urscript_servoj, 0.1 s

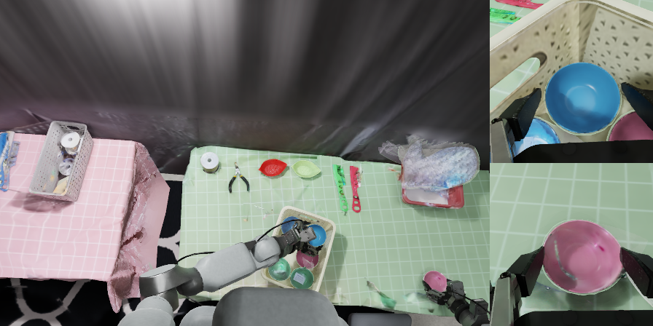R joints -86 34 11 43 55 18 -35, 231 -629 25, 61 10 -79, 17 -99 0, 82. L joints 41 -81 44 -63 -24 14 2, 373 -209 34, 33 -64 -69, -88 -47 1, 89. Camera 73 36 1485, 37 2 -93, 5 -100 0
servoj([-1.4954, 0.5898, 0.1896, 0.7537, 0.9637, 0.3214, -0.6023]) # right
rq_move(46) # right
servoj([0.7112, -1.4209, 0.7760, -1.0922, -0.4192, 0.2462, 0.0307]) # left
rq_move(30) # left

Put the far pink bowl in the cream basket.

servoj([-1.4990, 0.5885, 0.1897, 0.7591, 0.9644, 0.3209, -0.5992]) # right
rq_move(101) # right
servoj([0.7127, -1.4196, 0.7763, -1.0895, -0.4193, 0.2393, 0.0320]) # left
rq_move(11) # left
